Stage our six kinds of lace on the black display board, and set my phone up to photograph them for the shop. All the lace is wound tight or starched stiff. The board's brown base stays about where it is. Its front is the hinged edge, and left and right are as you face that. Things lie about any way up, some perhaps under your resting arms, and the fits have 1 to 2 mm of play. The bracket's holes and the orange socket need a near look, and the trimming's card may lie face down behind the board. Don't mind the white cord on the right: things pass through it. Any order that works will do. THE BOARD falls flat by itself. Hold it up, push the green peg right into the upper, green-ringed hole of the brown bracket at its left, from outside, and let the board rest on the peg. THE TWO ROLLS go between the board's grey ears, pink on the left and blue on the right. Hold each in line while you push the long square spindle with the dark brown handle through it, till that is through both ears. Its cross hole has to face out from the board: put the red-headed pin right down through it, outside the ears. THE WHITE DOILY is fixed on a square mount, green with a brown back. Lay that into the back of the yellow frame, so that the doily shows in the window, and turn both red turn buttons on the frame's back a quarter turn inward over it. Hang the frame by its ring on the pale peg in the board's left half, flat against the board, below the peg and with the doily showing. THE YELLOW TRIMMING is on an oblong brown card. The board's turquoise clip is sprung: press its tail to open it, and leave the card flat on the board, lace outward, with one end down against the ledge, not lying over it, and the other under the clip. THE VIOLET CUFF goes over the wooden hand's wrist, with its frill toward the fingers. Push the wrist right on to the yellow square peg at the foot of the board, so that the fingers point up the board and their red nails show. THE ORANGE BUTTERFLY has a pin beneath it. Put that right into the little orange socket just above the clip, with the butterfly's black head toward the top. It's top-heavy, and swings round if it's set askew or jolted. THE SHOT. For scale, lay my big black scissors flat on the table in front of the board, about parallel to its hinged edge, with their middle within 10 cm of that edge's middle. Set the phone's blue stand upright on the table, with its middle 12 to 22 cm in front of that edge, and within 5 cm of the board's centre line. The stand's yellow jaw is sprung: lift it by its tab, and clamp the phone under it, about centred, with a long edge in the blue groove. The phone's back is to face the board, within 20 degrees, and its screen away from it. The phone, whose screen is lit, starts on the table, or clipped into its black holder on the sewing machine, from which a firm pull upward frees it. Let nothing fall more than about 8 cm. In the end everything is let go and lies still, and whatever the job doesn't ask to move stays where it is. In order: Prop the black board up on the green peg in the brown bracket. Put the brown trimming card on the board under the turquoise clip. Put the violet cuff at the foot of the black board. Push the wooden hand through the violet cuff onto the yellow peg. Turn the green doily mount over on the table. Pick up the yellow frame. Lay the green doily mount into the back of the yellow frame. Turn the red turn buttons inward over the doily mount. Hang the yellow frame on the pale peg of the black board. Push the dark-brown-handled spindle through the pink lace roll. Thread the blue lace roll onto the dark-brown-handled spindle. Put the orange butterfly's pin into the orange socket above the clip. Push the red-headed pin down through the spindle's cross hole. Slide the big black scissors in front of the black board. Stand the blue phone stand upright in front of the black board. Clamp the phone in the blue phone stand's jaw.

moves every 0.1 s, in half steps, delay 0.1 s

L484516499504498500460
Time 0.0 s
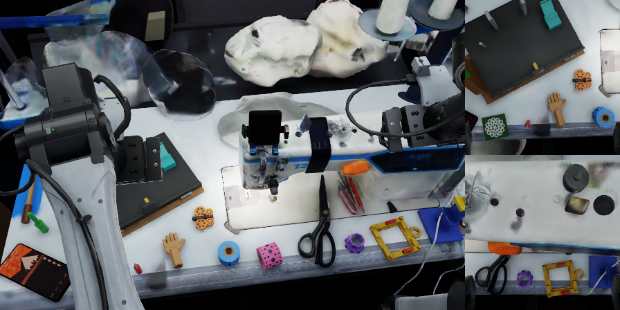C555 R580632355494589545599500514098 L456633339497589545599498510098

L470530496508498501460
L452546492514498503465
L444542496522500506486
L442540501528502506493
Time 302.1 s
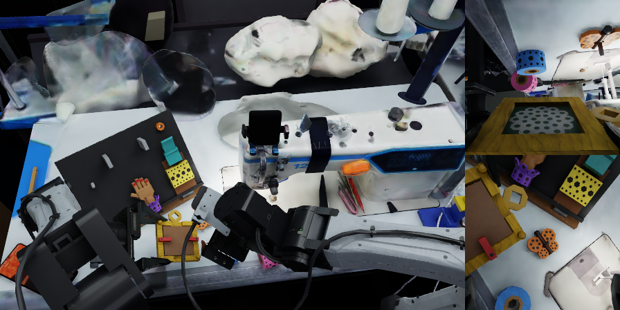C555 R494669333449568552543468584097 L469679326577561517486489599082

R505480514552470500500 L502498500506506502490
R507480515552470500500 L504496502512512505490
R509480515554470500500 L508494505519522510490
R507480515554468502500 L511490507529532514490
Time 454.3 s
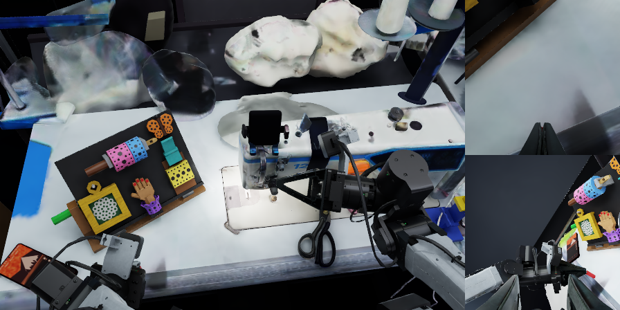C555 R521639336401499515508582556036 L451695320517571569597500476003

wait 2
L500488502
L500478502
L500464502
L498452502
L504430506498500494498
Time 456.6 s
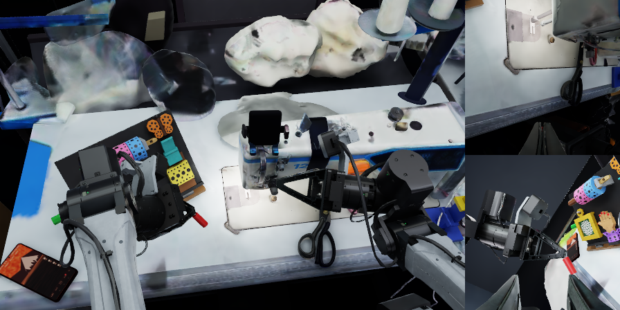C555 R521639336401499515508582556036 L484656332556572541576435509003

L567438519463480455498
L567438521463480455498
L566438523465480455498
L566438523466482453498
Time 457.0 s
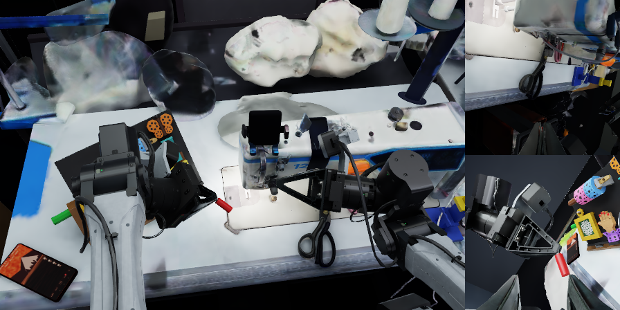C555 R521639336401499515508582556036 L494648335568565535559424526003

L566436529468482453498
L556440531473484460498
L546448528478486468498
L528460522488488479498
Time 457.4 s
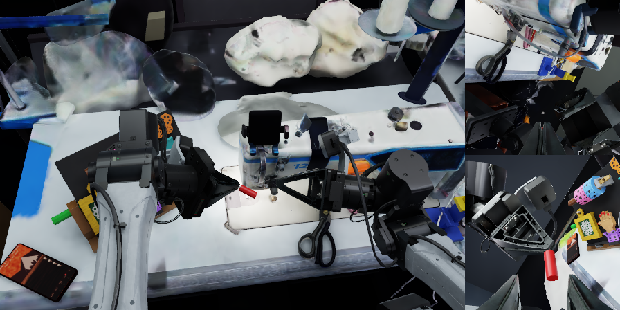C555 R521639336401499515508582556036 L504642337578555530541419542003

L515472519493492487498
L507478515498496494498
L505482512
L503484512
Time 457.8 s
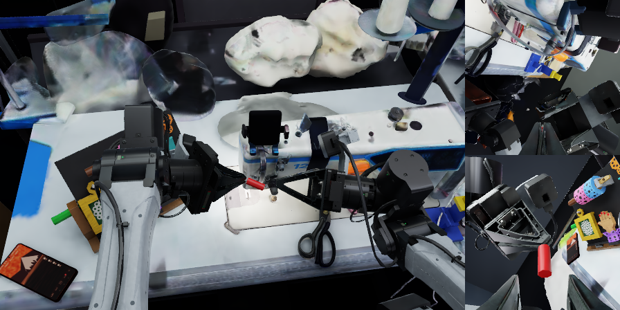C555 R521639336401499515508582556036 L506639338580551530534419548003

L503484510
L503488508
L504492504
hold
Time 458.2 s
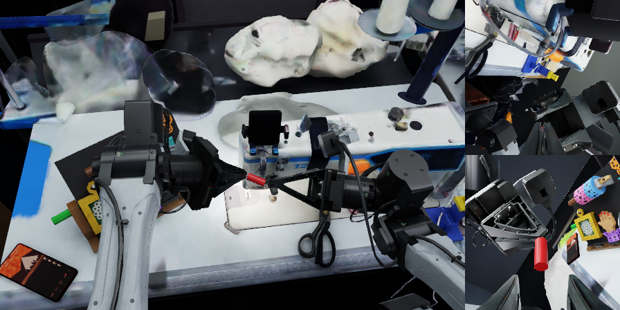C555 R521639336401499515508582556036 L506638340580551531533418547003

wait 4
R492500501
R482498503
R474498504
R471494506
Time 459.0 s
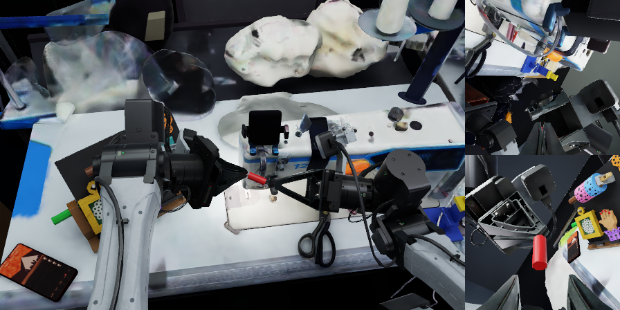C555 R519639335401499514507583556036 L506637340581551531533418547003

R473492510504504498500
R477492510504506498500
R479492510504506498500
R483498511
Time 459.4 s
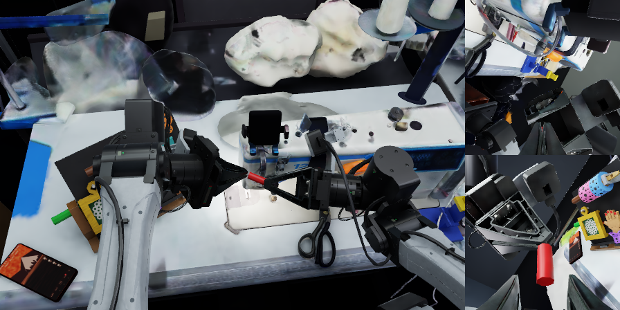C555 R515638335401499513507582557036 L506637340581551531533418547003

R481500511
R481500511
R485498509
R491498507
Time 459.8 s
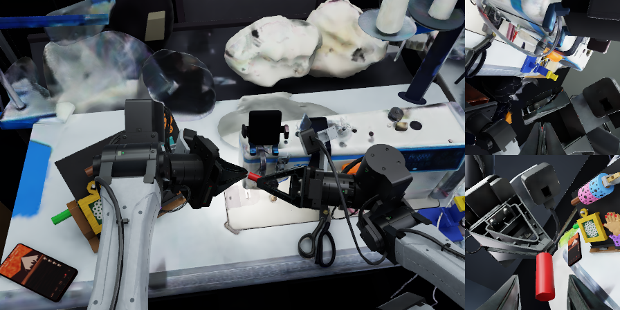C555 R512638336401500513508582557036 L506637340581551531533418547003

R498498506
R498496504
R498496504
R498496502
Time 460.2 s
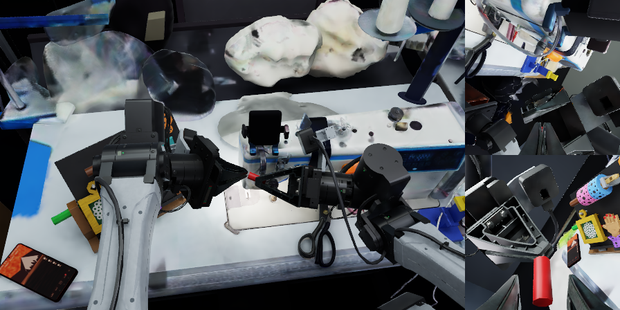C555 R512638337401500514509582557036 L506637340581551531533418547003

hold
hold
hold
hold
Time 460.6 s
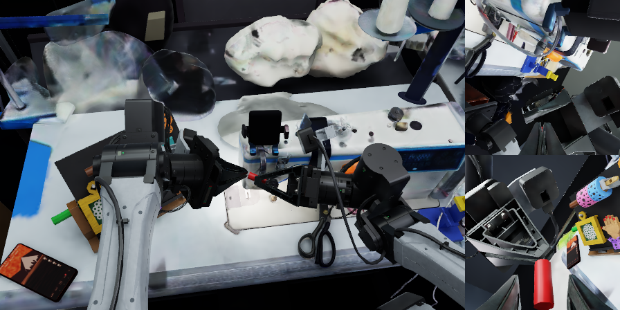C555 R512638337401500515509582557036 L506637340581551531533418547003

R500500500500498500464
R500500500500498500464
R500500500500498500484
R500500498500498500490
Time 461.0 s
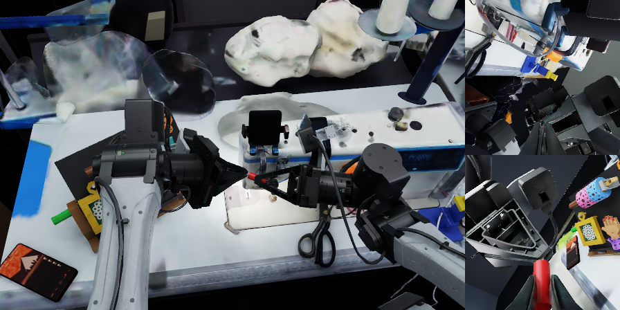C555 R512638337401500516509582557011 L506637340581550531533418547003

R500500498500498500490
R500500500500498500490
hold
hold
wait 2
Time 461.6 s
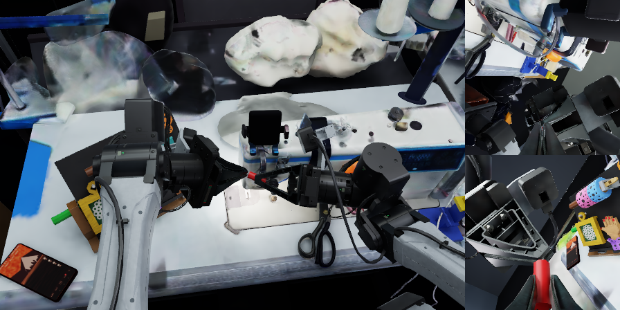C555 R512638337401500515509581557011 L506637340581550531533418547003

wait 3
L500502498500500500532
L500502498500500500532
L500502498498500500521
hold
hold
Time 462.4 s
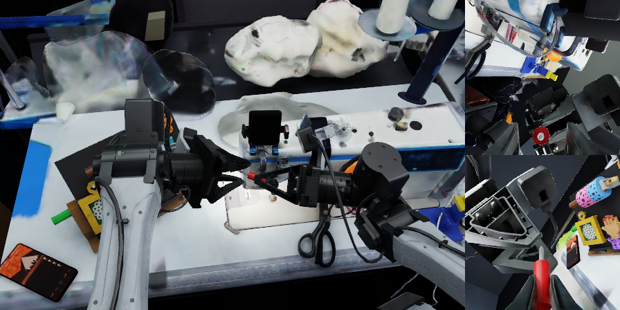C555 R511638337401500515509582557011 L506637340581550531533418546033

hold
L492498497
L486494495
L477488492
L471482492
L453478490504502502500
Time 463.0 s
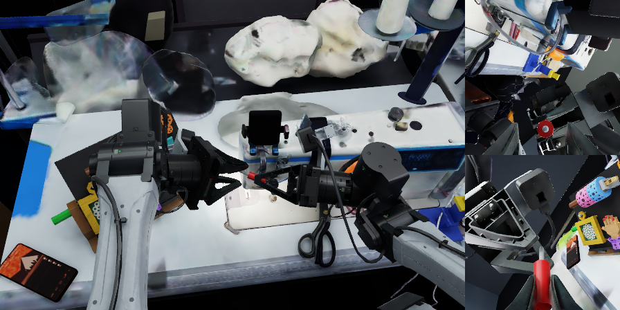C555 R511638337401500515509582557011 L505637339580552531534419547033

L441476487504504506500
L428486498509510519500
L427498504512516529500
L429514512515520537500
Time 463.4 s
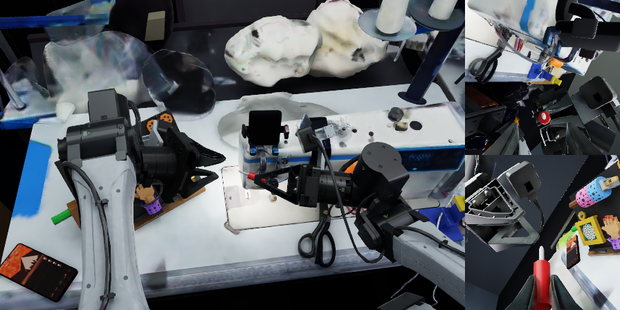C555 R511638337401500515509582557011 L494633341576555534539419543033

L427524514517520543500
R490492495496506498490 L424528518518520548500
R479484492490512497490 L422528522518520550500
R459470489485520493490 L420528526518518550500
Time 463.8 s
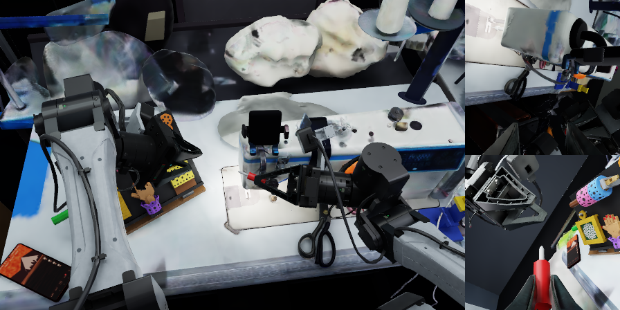C555 R511638336401501515509582557011 L483635345567566534559425530033

R448464494477530486490 L415528529518518550500
R437470509470540480490 L413528531518516552500
R434484527464546473490 L413528533520516552500
R434510553460550469490 L417526534518514550500
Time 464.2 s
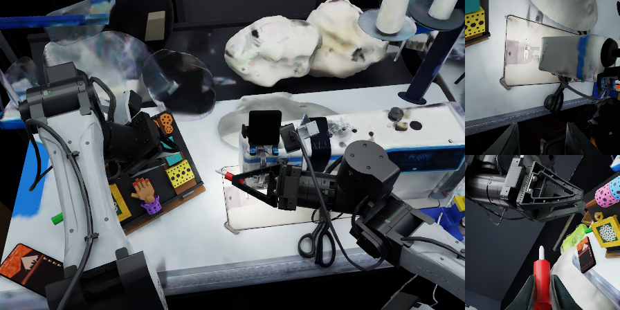C555 R500627330402504520514585551011 L472638350553577535577439518033

R434532573459550467490 L417524536520514548500
R450544568464542469490 L429516534517510539500
R454544569468536473490 L431514533517510535500
R455536567472532476490 L433512535517510533500
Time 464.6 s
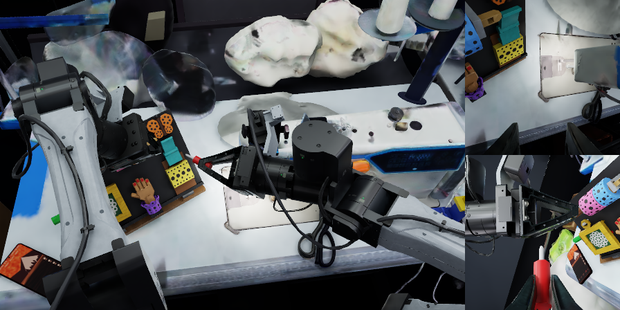C555 R489626337408521534532589532011 L463642354540584538589455507033

R444528570474528478490 L431514537517508535500
R460528549481520482490 L445510530514506527500
R462534547481518484490 L445510530514506527500
R460538551479518482490 L441512531514506529500
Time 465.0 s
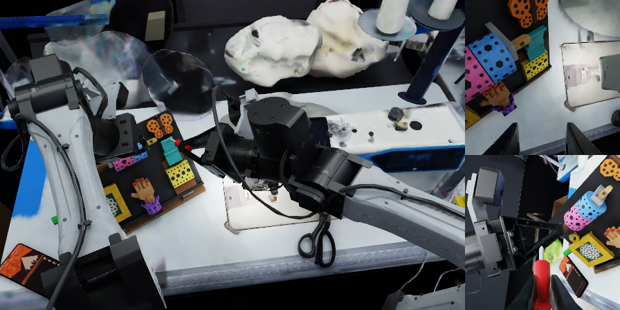C555 R481628346415532541542589518011 L456643357530586542594467499033

R445534562477520482490 L433514535516506531500
R441546564474522480490 L427518538517508535500
R445560560468524479490 L423522538517508537500
R456560549470522480490 L431524535515508535500
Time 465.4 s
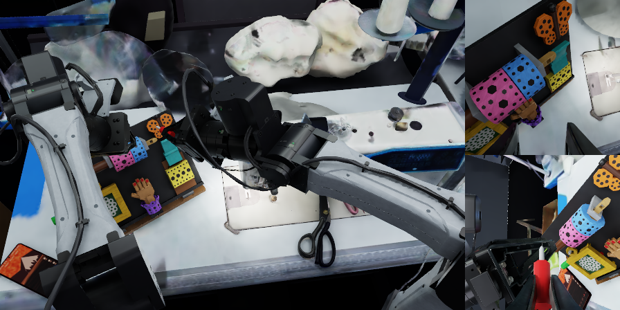C555 R472629356420541544548587505011 L449644361520586548598481493033

R465576537466526479490 L435522533514506531500
R472588528462528477490 L439518531514506529500
R481600517460530479490 L452512524510502521500
R491604507462530479490 L465510517507500515500
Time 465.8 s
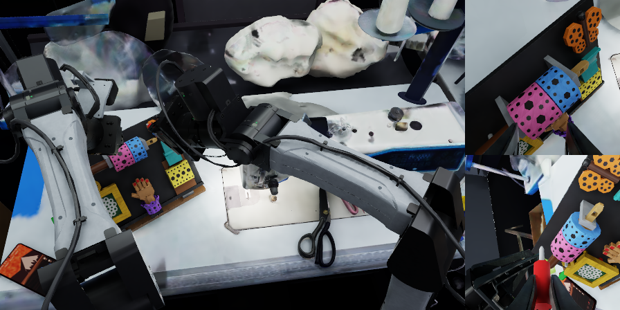C555 R465636362428553545553584486011 L442646364511585552599496487033

R502598500465528481490 L475508512503498508500
R504580506475522486490 L479510508502498506500
R501564512485516489490 L481512507
R499554518491512491490 L481512507
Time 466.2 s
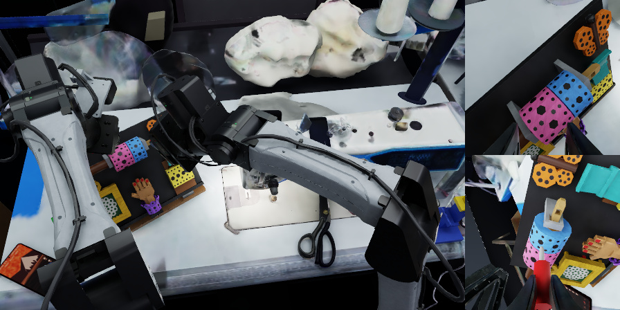C555 R464647362436564543555577468011 L441646366508584554599500486033

R499550518493510491490 L484510505
R499546518495510492490 L490508503
R499536518497508492490 L496504502
R498528520498506494490
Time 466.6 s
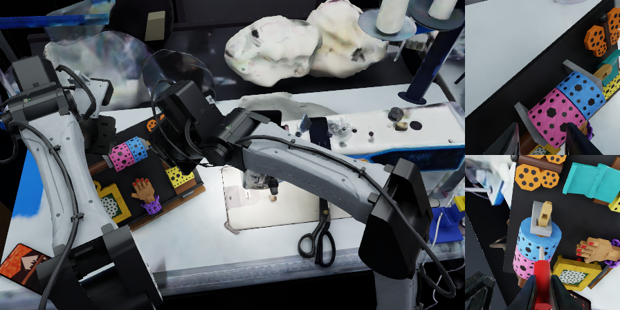C555 R464651363438566542555575463011 L439647366506584554599501487033

R496526522500504494490
R496528522500502494490
R494528522
R494528522
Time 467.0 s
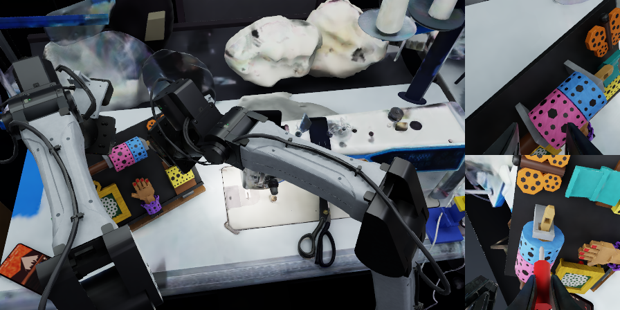C555 R463651365438566543555575463011 L438647366506584554599501487033

R495526516
R495526512
R497526510
R497526508
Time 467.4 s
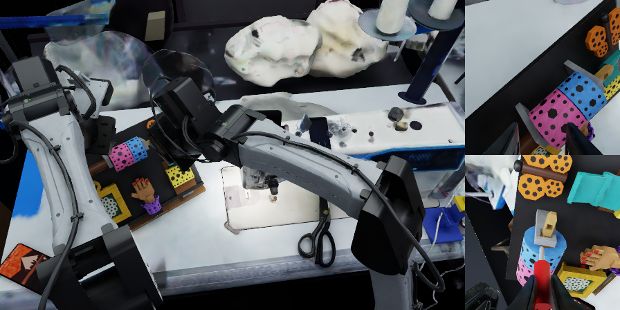C555 R463651366438566543554575462011 L438647366506584554599501487033

R497526508
R497526508
R497524508
R500514506
R500504504
